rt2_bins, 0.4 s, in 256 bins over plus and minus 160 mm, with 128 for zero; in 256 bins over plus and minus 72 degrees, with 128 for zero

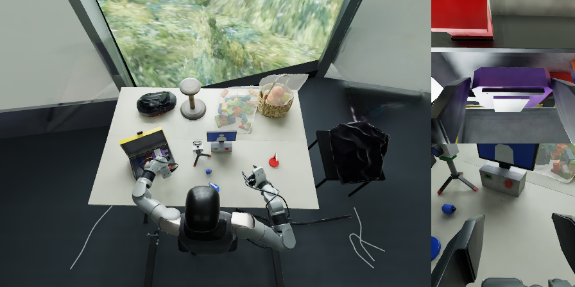R 269 -192 152, 82 46 -35, 48 -88 -1, 58. L 365 271 37, 44 24 -87, -44 90 3, 68. Camera -144 -41 1193, 47 1 -88, 1 -100 0

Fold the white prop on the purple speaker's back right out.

0 128 128 128 128 128 128 74 128 128 138 128 128 128 173
